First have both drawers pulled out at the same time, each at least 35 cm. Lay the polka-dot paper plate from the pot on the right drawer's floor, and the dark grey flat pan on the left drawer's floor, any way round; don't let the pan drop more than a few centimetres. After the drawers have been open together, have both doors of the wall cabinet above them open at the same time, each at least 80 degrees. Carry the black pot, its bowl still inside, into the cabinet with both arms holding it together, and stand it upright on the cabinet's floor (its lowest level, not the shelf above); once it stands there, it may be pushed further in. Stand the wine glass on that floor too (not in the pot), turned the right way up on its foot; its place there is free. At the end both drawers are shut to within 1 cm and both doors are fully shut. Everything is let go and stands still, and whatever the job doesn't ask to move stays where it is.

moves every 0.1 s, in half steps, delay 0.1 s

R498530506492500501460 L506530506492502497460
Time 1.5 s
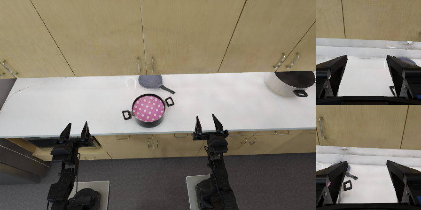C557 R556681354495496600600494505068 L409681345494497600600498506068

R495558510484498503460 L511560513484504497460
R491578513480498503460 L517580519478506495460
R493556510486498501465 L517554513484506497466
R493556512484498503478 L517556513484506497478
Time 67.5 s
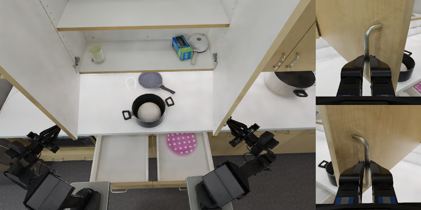C557 R583687350447502585585499553008 L384688346547500588588500453007

R542510495503512510493 L454504491502484496494
R540508497503510510493 L456506491502486496494
R544510497503512510493 L456506491502486498494
R548510497503512510493 L454506491500484498494
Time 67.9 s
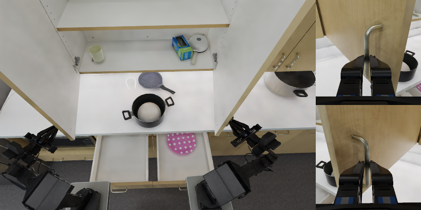C557 R586687350449502586586499551008 L382688346545500589589500455007

R550508497503514510493 L452506493500484498494
R546510497503512510493 L454506493502484498494
R540510499503510510493 L458506491502486498494
R538510498501510510493 L466506492500488496494
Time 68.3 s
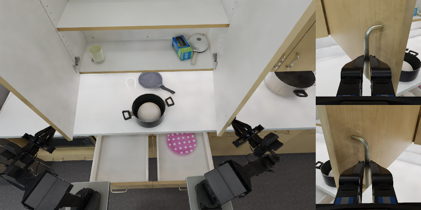C557 R588686350451501587587499549008 L379688345542500591591500458007

R534510498501510510493 L470506492502488498494
R532510498503510510493 L470506492502488498494
R530510498501508510493 L470506492502488498494
R530510498503508510493 L470504492502490498494
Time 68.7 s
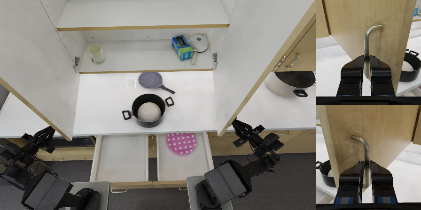C557 R589686350452501588588499548008 L379688345542500591591500458007

R524510500501506508493 L474506492500490498494
R514510499500504506493 L478506493500492498494
R504510500 L482506493500494498494
R498510500 L486506493
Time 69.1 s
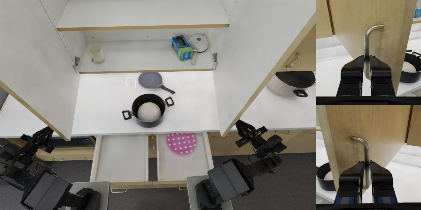C557 R592686350455497589589500545008 L377688345540499592592500460007

R498510500 L486506493
R498510500 L488506493
R498510500 L488506493
R496506500 L488506493
R496506500 L488506493
R498506500 L488506493
R496506500 L488506493
R498506500 L488506493
R496506500 L490506493
R498506500 L488506493
R496506500 L490506493
R496506500 L488506493
R498504500 L488506493
R498504500498498502516 L488506493500496500516
R498504500498498502516 L488506493498496500517
R498502500500500500512 L490506495498496498513
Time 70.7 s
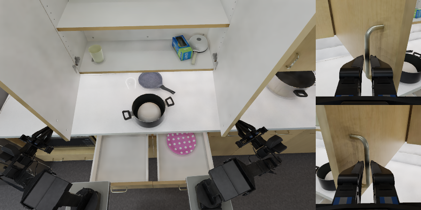C557 R593688350455499589589503545021 L375688344537499593593500463022

R494494502 L504506502
R496492502 L508506505
R496494502 L508506505
R496494502 L506504504
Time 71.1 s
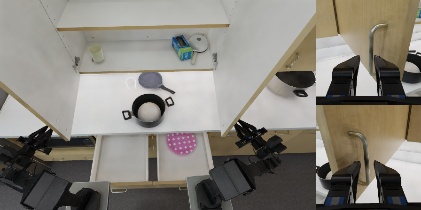C557 R593688350455498589589503545022 L374688344537499593593500463023

R510496477500508498500 L494504476498494500500
R523498449498516498500 L479504447498486500500
R537500430496522498500 L467500424500478500500
R530502446496516498500 L472494440500482502500
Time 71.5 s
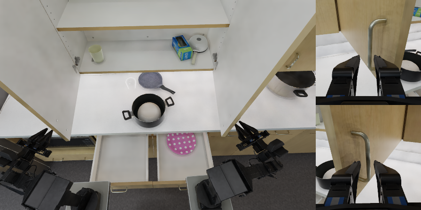C557 R597687342463500593593501537022 L371689336530500596596498470023

R499508450494516506500 L505500446498484494500
R472514444491516513500 L537508446497482484500
R475512454493514512500 L535506456497484486500
R460512473495510516500 L546508477495490486500
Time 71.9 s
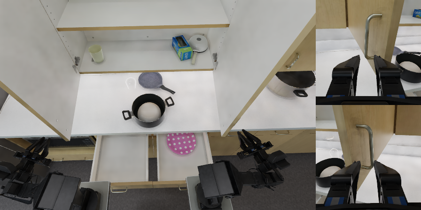C557 R595689334471501596596506528022 L375690329521500598597491479023

R437514490495504522500 L565510494495496482500
R422514495494504524500 L580512499495498480500
R444510496495504518500 L560510502497500486500
R446508501495496516500 L560506508497506486500
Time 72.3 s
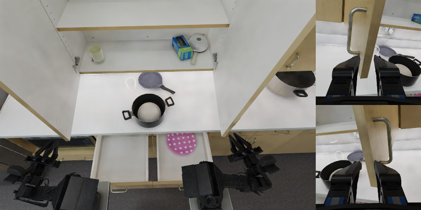C557 R583690333473502596595517526022 L386692328520501598596481481023

R437506506495490518500 L567502512495512484500
R425506509493484520500 L581502515495518482500
R441506508495486516500 L561502512497514488500
R443506510495486516500 L559502516497512486500
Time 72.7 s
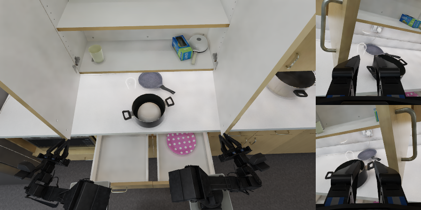C557 R571691334466503594591526532022 L399692330529502596592471473023

R435504514495486518500 L567500520495514484500
R423502517493482520500 L581500523495518482500
R443502514495486516500 L559500516497514486500
R447502521495490516500 L552500525497508486500
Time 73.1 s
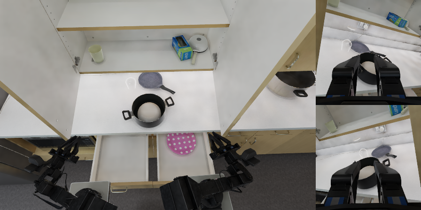C557 R559691336457503590585535539022 L411692333538502593586462466023

R444502530495492518500 L554500537495502484500
R446502529495490516500 L554502536495504486500
R452502531493496516500 L549500543495500486500
R463502540493504516500 L541500555493492484500
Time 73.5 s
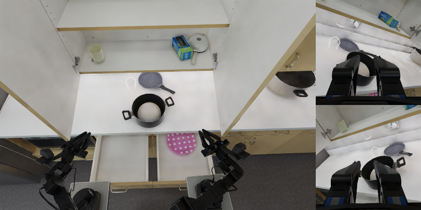C557 R549691341454501589580544541022 L420692341538501593582453467023

R472504532493504512500 L535502542495496488500
R472504534493504512500 L537508544495494488500
R477504541493506512500 L532510556495490486500
R474506536493504510500 L541510551493496488500
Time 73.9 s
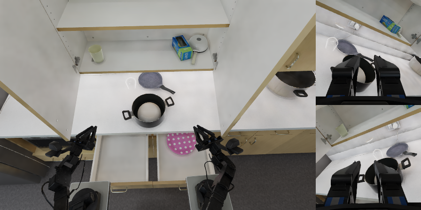C557 R543691347455500590578550539022 L428694349536501593579445471023

R467512546491504511500 L535520544491498477500
R464516560491508515500 L525526544492498469500
R456532563484500523500 L526540538488498461500
R458544561482496529500 L526550532487498459500
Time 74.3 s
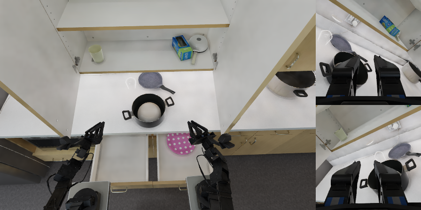C557 R536694354456501590574557536022 L432699355534501594568431476023

R474556558480498531500 L523560523486494463500
R477560553482498531500 L521568519486492467500
R479552541486498525500 L519558513490494475500
R482554537489500521500 L519562513489490481500
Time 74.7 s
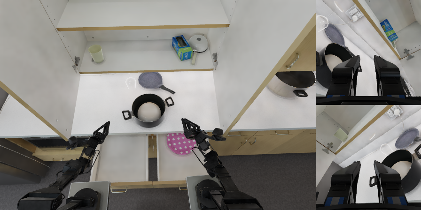C557 R533704362456504590562574527022 L436709359531502595552416485023

R479562539489502519500 L521570515491486485500
R477566541489502519500 L525578516489486487500
R482546529493502514500 L517552509493490492500
R484546527495504508500 L515546513498486500500
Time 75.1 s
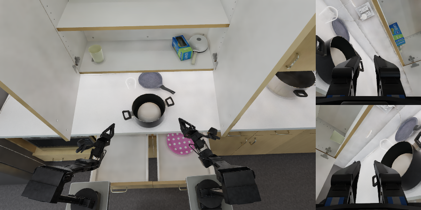C557 R531715368458505591553583519022 L440722361523507597545411496023

R482554533498506506500 L517556519502482504500
R478566537495506508500 L529568520502482506500
R478548527500504506500 L521546515502486506500
R482550529502506502500 L515544515505484508500
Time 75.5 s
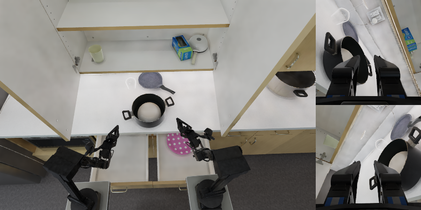C557 R529726374464506593549586513022 L443734365511509599547412502023

R480558533504510498500 L515546519509480513500
R478566537506512498500 L521552519511480517500
R480548525504506498500 L517536513509486513500
R486546529506508498500 L513534513508486503500
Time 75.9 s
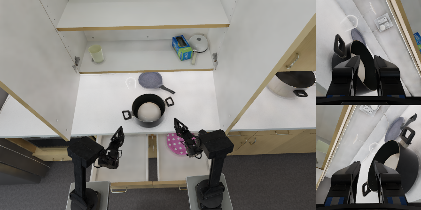C557 R526736379469505595550586511022 L445742367501505600552415504023

R491552540508512501500 L511538517506484494500
R485556539510512501500 L517540517505486490500
R487558541503508512500 L519544521505486480500
R495560548496504526500 L517550523506484472500
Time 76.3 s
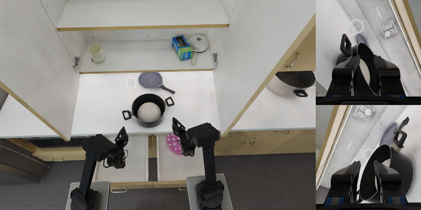C557 R526746386477502597548587509022 L446751371490504599546411508023

R498544538494502524500 L515538519506486476500
R505540542496502526500 L515536519506488476500
R507546551496504530500 L515538523508486472500
R509540543496504524500 L513532519505488478500
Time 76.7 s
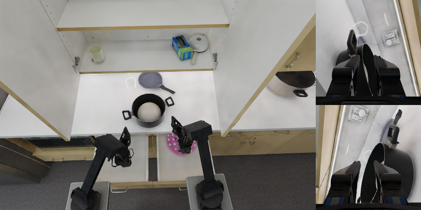C557 R526755394479502598531595505022 L448760375481503598529405509023

R509538543496504524500 L513530517507488478500
R507536545498502526500 L513528519510488477500
R509536543498502524500 L515526519510490477500
R506520528501502514500 L513512511507494486500
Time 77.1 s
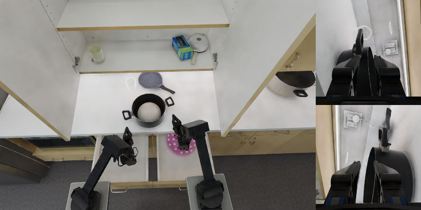C557 R528763401482502598515599501022 L449766378473502596515401506023

R502516524501500512500 L509508509507496488500
R501514522503500512500 L511508509507496488500
R503514522501500512500 L509506511507496488500
R503512520501500510500 L513502509507498490500
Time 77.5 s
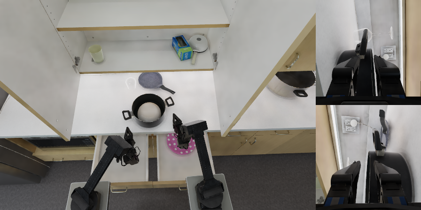C557 R528767404483501599507600501022 L450769379469501595507400504023

R503506518503500508500 L512502507505498492500
R501504516504500506500 L512500507505498492500
R503504516504500506500 L512498507505500492500
R503504516501500508500 L512498505504500494500
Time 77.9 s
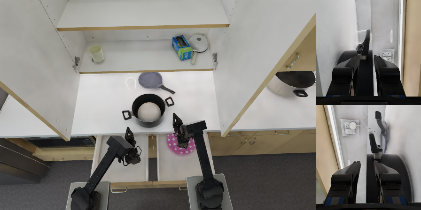C557 R529769407484500599502600501022 L450771380467501594502400502023

R503500514502498506500 L510498505504500494500
R501498510 L510494505
R500494506 L508492503
R498492504 L508490503
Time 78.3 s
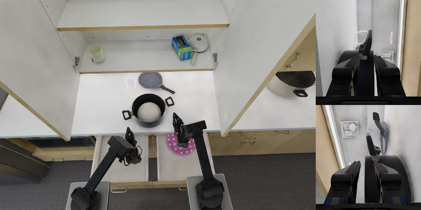C557 R529770408484500599499600500022 L450772380466501594500400501023

R498492504 L508490503
R498492504 L508488503
R500492504 L508488503
R500494504 L508490503
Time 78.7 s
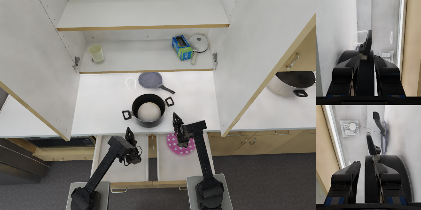C557 R529770408483499599499600501022 L450772380466501594500400501023

R500494502 L506490502
R500494502 L502492502
R500494502 L502492502
R500494502 L502494502
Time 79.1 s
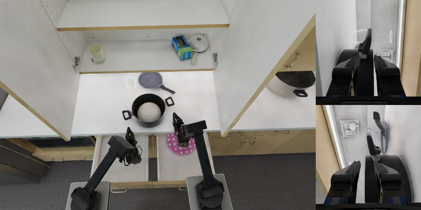C557 R529770408483499599499600501022 L451772380467500594500400500023

R500494502 L500496502
hold
R498496500
R500496502
R500494502
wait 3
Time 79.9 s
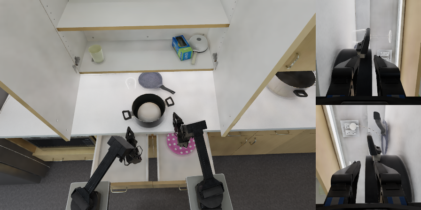C557 R529770408483499599499600501022 L451771381467500594500400500023

hold
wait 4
R496504528500502500527 L496502530500498502527
R492508558500502500527 L490502559500498502527
R492510556500502500515 L484502561502498500515
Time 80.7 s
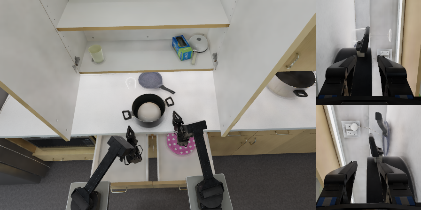C557 R528768413484497599499600503048 L453771385468500595501400500048

R494520556 L476504567
R494528562 L477508573
R495528550 L480514559
R495526544 L477516553
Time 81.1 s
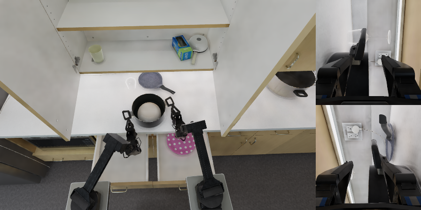C557 R527768425485496599499600504049 L449769397467498594500400498050

R493522542 L479516549
R493522540 L479514545
R496522526 L482514529
R497522520 L484516525
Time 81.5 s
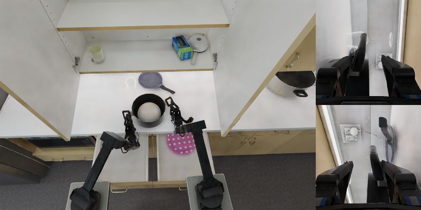C557 R526768431485497599499600503049 L447769403467499594500400498050

R499520520 L486514525
R497520518 L484512523
R497520516 L485512521
R499520514 L487512521
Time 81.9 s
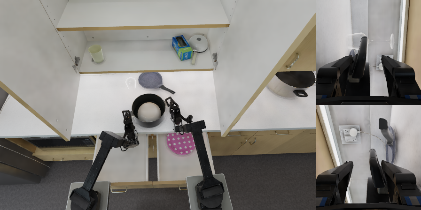C557 R525768435485497599499600503049 L446770407467499594500400499050

R499522512 L487512519
R499520514 L487512519
R499518512 L491510517
R498520506 L491510513
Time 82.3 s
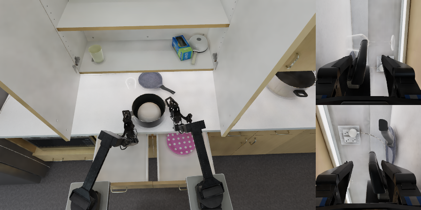C557 R525769438485497599499600503049 L445770410466499594500400499050

R500520500 L494510508
R498520498 L496510506
R500520498 L496510506
R500520498 L494510504
R500520496 L494510504
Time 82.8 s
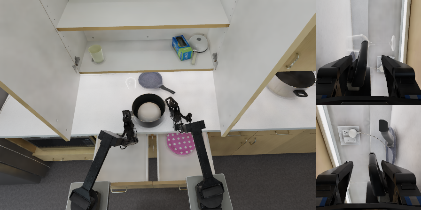C557 R525770438485498599499600502049 L444770410467499594500400499050

R500514498 L494508504
R502508498 L496506502
L496504500
hold
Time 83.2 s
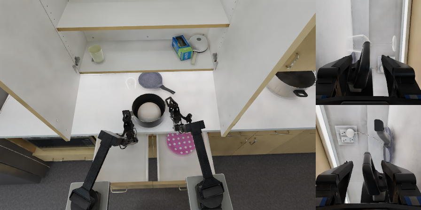C557 R525771438485498599500600502049 L444771411467499594500400499050

hold
hold
hold
hold
hold
hold
hold
hold
hold
hold
hold
hold
L500496502
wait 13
R498502500500500498460 L500498500500498502460
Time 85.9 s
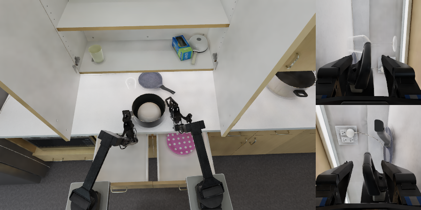C557 R525771438485498599500600502049 L444771411466499594501400499050

R500500500500500498460 L500498500500498500460
R500502500500500500465 L500502500500500502464
R496496502500498500484 L506496500502502500484
R496498500500500502485 L508496501502502498485
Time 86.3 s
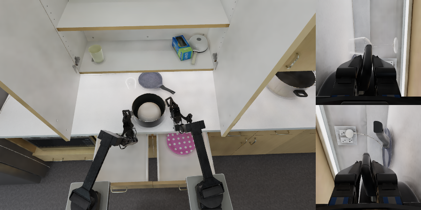C557 R525771438485498599501600502016 L443772411465500594502400500016

R498496502500500502485 L504498500502500498485
L506498498502502498485
L506498500
L504498500
L506498498
L504500500
L506498500
L504498500
L504500500
L506498500
R496496500
hold
R498496502
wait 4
R501462488 L502462500500504500490
R504424476504500500490 L500426500502508500490
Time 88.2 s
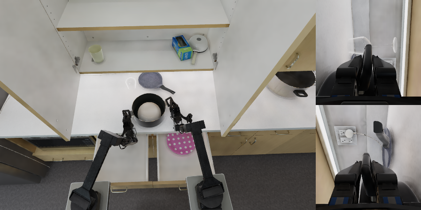C557 R526771436485501599501600499016 L443771410467500595501400501016

R500388470506498500490 L494390504504510500490
R494356474512498501490 L486360507508510501490
R481330477516494501490 L473340510510508501490
R472326474516492501490 L463334508510506503490
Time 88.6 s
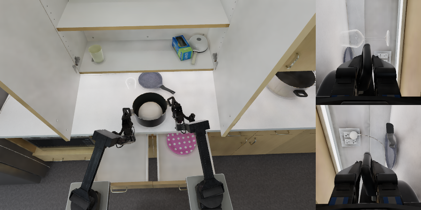C557 R528756432486501599500600499016 L445756410475500597501400500016

R464328470514492501490 L452336505510504503490
R458330467514490499490 L448338503508504503490
R456332465512492499490 L444340502508502503490
R456334463512494499490 L442340500508502505490
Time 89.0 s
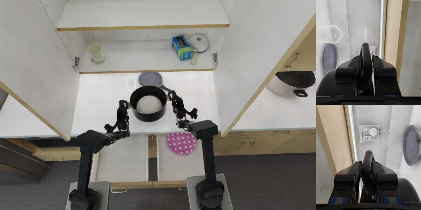C557 R526732427485499599500600501017 L443732410482499598500400499017

R456336465512496499490 L442338502510500505490
R458336469512500499490 L441340506508500505490
R459336475510500499490 L443340510508500503490
R463334480510502499490 L445340513506498502490
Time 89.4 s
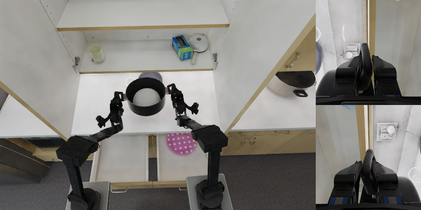C557 R523707423488498599500600502017 L439707411488498599500400498017

R465332482510502499490 L451336515506498502490
R469324486512502499490 L451330517508500503490
R468328502512502499490 L454332531510500503490
R469336514512504501490 L453336543510498503490
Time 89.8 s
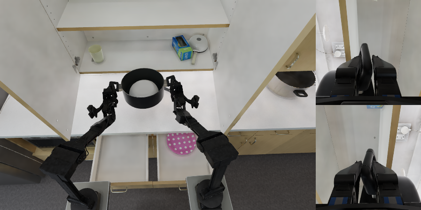C557 R521687422491498600501600502017 L437688414492499600500400499017

R474372538512502501490 L458376559510498503490
R476404555510500501490 L461408572510496501490
R480434559510498501490 L465438570508494501490
R483472571 L469474576504494502490
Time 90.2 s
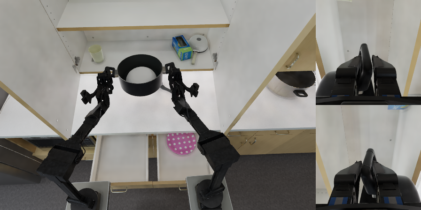C557 R520672430493496600500600504017 L435672424494495600501400495016

R481486579 L467488584502494500490
R481488571 L467490578502494500490
R481484571506498498490 L467488578504494500490
R483480577506500498490 L469488580504492500490
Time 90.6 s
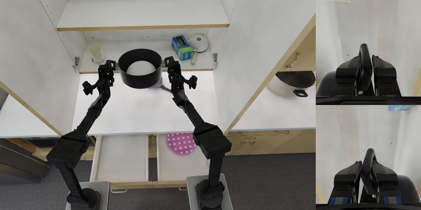C557 R520674443493497600500600503017 L435674437495497600501400497016

R483480571506500498490 L467486574504492500490
R483482571508498499490 L467484574506494500490
R485476575508500499490 L471480578506496500490
R486478565508500499490 L471478570506496500490
